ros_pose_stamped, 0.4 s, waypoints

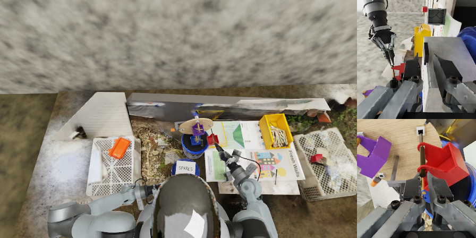R 417 -198 199, 85 45 -26, 10 -63 -77, 9. L 219 28 95, 23 -97 0, 0 0 -100, 17. Camera 59 8 1267, 44 1 -90, -1 -100 -2
right_pose: {position: {x: 0.4167, y: -0.1982, z: 0.1991}, orientation: {x: -0.774, y: 0.171, z: -0.464, w: 0.395}}
right_gripper: {position: 0.0088}
left_pose: {position: {x: 0.2189, y: 0.0282, z: 0.0950}, orientation: {x: -0.080, y: 0.703, z: -0.701, w: 0.082}}
left_gripper: {position: 0.0169}

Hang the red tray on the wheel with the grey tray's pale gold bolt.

right_pose: {position: {x: 0.4187, y: -0.1942, z: 0.1991}, orientation: {x: -0.777, y: 0.170, z: -0.462, w: 0.392}}
right_gripper: {position: 0.0000}
left_pose: {position: {x: 0.2169, y: 0.0282, z: 0.0890}, orientation: {x: -0.083, y: 0.709, z: -0.696, w: 0.083}}
left_gripper: {position: 0.0176}
